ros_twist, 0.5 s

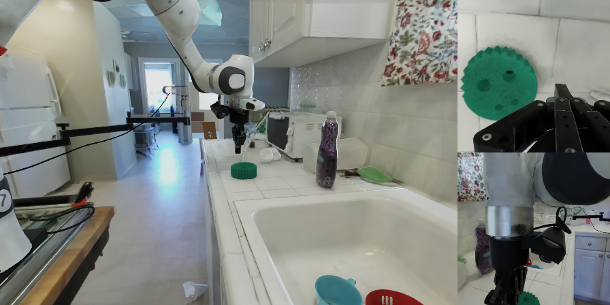R 558 433 286, -1 13 -99, -3 99 13, 0. Camera 364 -405 498, 18 95 -25, 98 -19 -1

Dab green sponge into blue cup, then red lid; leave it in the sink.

twist: {linear: {x: 0.007, y: 0.019, z: -0.007}, angular: {x: -0.01, y: 0.00, z: 0.00}}
gripper: {position: 0.000}
